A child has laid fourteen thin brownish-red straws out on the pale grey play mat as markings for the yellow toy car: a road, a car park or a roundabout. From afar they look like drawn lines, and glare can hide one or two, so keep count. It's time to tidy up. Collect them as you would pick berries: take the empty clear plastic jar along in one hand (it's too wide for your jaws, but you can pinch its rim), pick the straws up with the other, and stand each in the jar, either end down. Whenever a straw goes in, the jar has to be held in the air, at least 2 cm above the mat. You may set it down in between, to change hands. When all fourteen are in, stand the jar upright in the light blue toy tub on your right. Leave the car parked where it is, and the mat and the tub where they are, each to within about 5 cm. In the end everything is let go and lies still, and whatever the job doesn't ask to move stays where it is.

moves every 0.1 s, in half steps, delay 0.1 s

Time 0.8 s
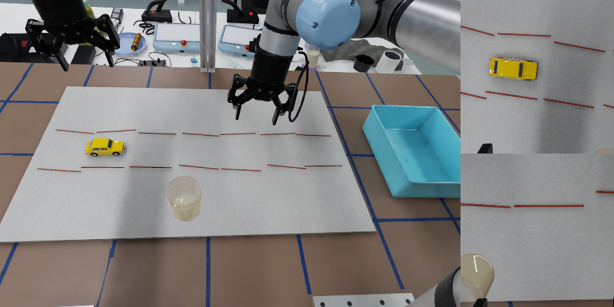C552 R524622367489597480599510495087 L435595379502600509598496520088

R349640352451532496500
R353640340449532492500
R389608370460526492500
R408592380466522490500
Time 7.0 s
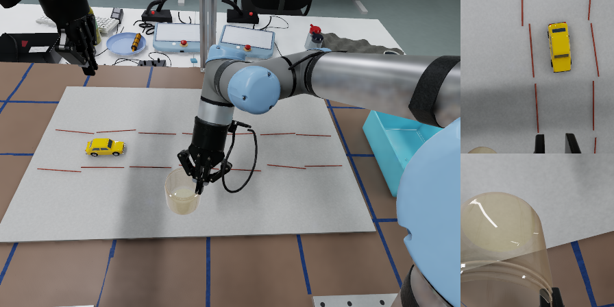C552 R495646336486587452596500471004 L435595378500600500502500600018

hold
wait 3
R501502502496504502495
R501502508490518506495
R503498518478540515495
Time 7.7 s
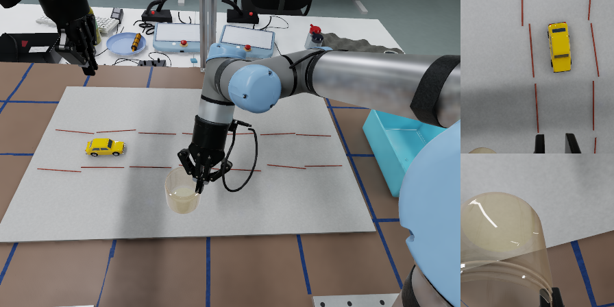C552 R495646336485587452596500471004 L435595378500600500502500600018

R505494535467564524495
R509484555455584533495
R512472577449598540495
R518460598447604545495
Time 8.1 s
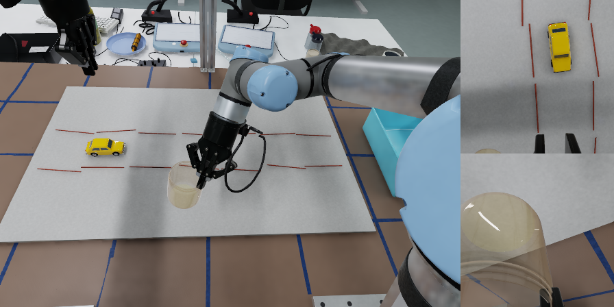C552 R496645340466578448586503450004 L435595378500600500502500600018

R525452611449602544495
R531452608456592541495
R530458589465572531495
R523470562479548522495
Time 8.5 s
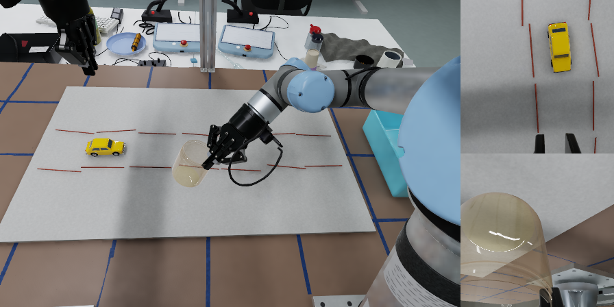C552 R498640352433558455557503418004 L435595378500600500502500600018

R515482537487528512495
R508490519494514507495
R503496507497506503495
hold
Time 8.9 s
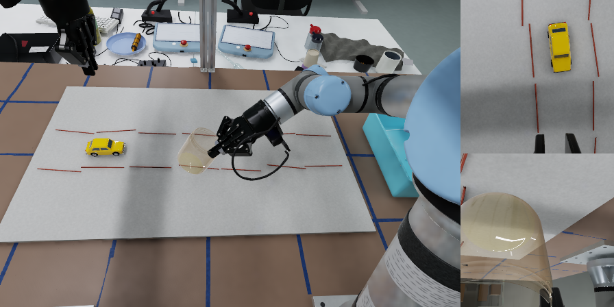C552 R500637358422550462544500410004 L435595378500600500502500600018

hold
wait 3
L495512504
L477544512
L449596518
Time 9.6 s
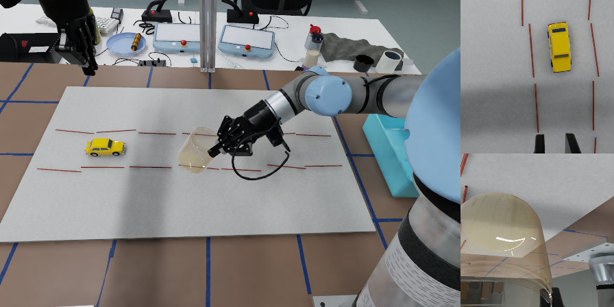C552 R501637358422550463543500410004 L435595378500600500502500600018

L416654521
L387708514
L367748498
L392700490
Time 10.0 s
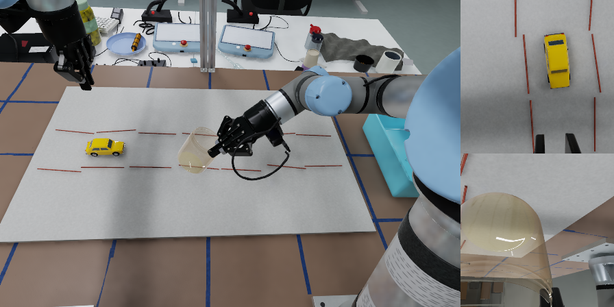C552 R500637358422550463543500410004 L428607381500600500502500600018

L388712470
L390716447
L390724426
L415674435
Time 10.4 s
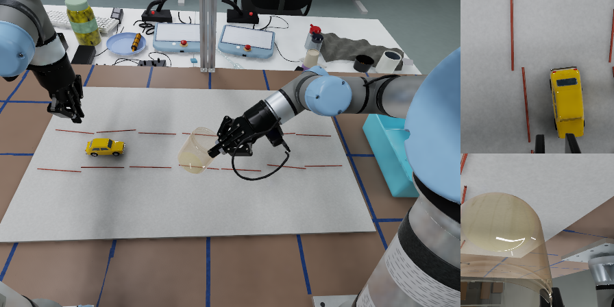C552 R500637358422550462543500410004 L414634380500600500502500600018

L427660426
L440632427
L455606436
L470572454
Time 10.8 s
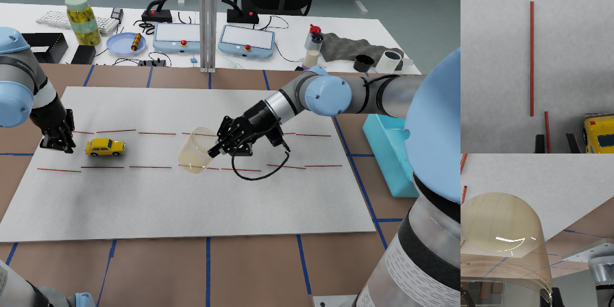C552 R500637358422550462543500410004 L403658370500600500502500600018

L482544471
L491524484
L494512491
L498506494
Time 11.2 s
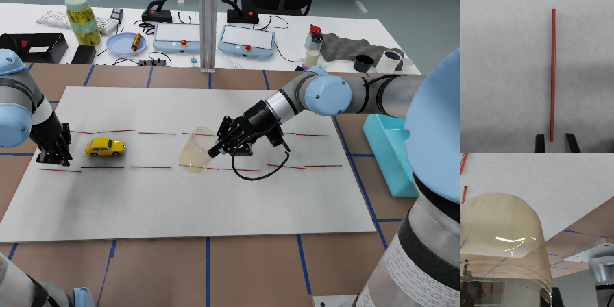C552 R500637358422550462543500410004 L400664366500600500502500600018

L498504496
hold
hold
hold
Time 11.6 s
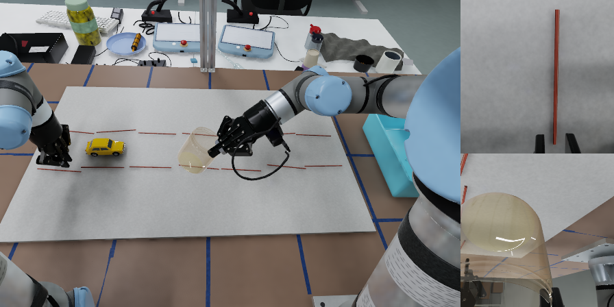C552 R500637358422550462543500410004 L400665365500600500502500600018

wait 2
L500522504
L497562508
L495582509
L496572506
L497552503
L498530501
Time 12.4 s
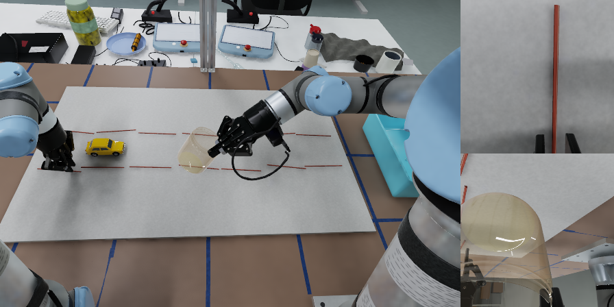C552 R500637358422550462543500410004 L399672366500600500502500600018

L498516501
L498506501
hold
L500496500
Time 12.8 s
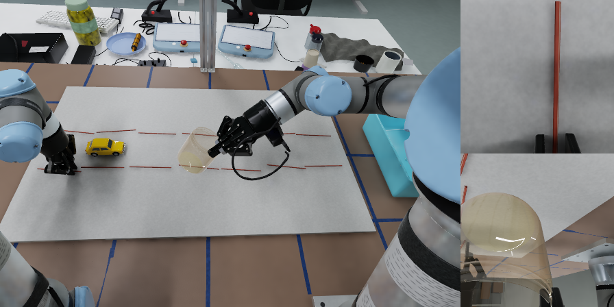C552 R500637358422550462543500410004 L399676366500600500502500600018

L500496500
L500496500
L500496500
L499496498
L499496498
L499496498
L501496497
L501498497
L501500497
L501502497
L501504497
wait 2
L500500500
hold
L500490500
L500488500
L500486500
L500476500
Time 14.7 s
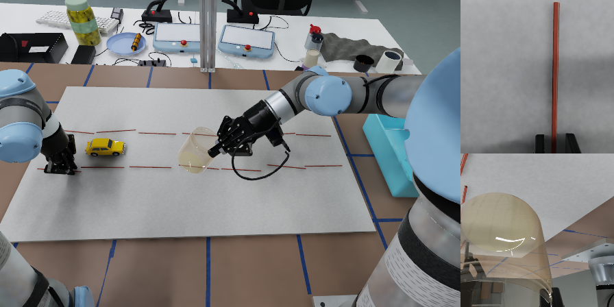C552 R500637358422550462543500410004 L399676367500600500502500600018

L500476500
L499478503
L499482503
L499486503
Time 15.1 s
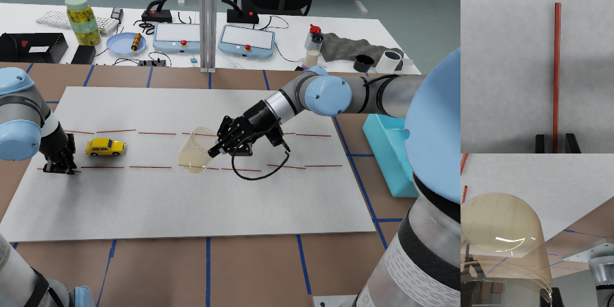C552 R500637358422550462543500410004 L399675366500600500502500600018

L499488503
L501494502
L500506500
L500512500
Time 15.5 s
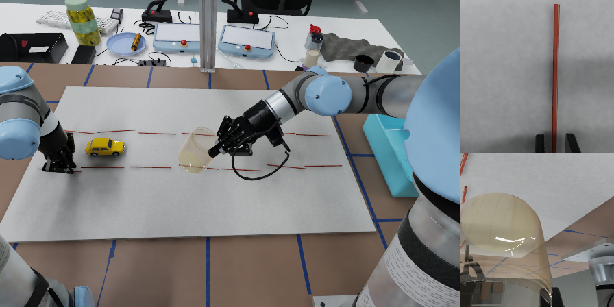C552 R500637358422550462543500410004 L399674366500600500502500600018

L500514500
L501514497
L501510497
L501506497
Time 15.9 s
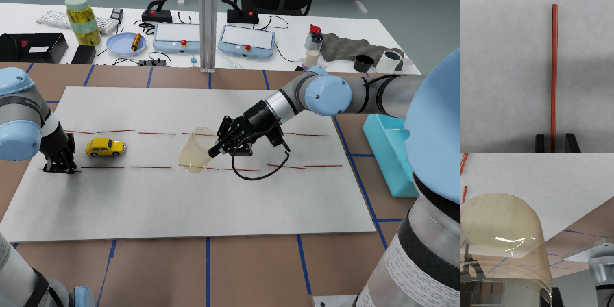C552 R500637358422550462543500410004 L399675367500600500502500600018

L501504497
hold
hold
hold
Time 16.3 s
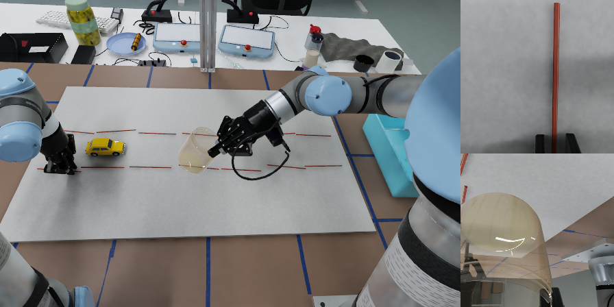C552 R500637358422550462543500410004 L399676366500600500502500600018

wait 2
L500500500500502500482
L500500500500502500482
L500500500500502500482
hold
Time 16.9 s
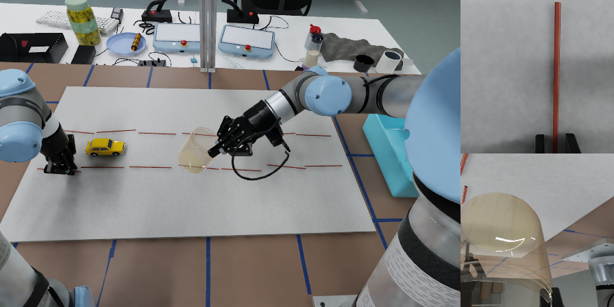C552 R500637358422550462543500410004 L399676366500600500503500600015

L500500500500500500488
hold
L500488500
L500478500
L500478500
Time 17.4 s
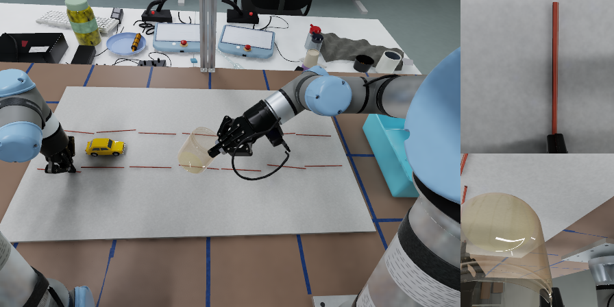C552 R500637358422550462543500410004 L399676366500600500503500600002

L499478503
L499486503
L499490503
L499494503
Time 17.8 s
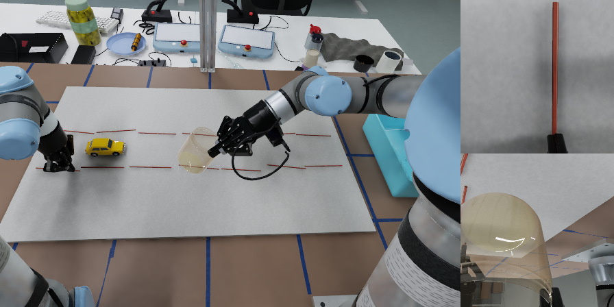C552 R500637358422550462543500410004 L399674366500600500503500600002

L499494503
L499496503
L499496503
hold
